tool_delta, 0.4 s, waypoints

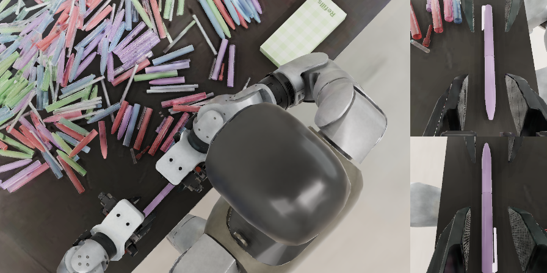R -56 1023 88, -47 70 -53, -74 1 67, 33. L -103 1024 42, 52 64 57, 74 -1 -67, 33. Camera 1057, 0 99 16, 100 0 0

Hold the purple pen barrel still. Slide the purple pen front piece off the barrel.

R488500519499501499496 L483502519499500500496
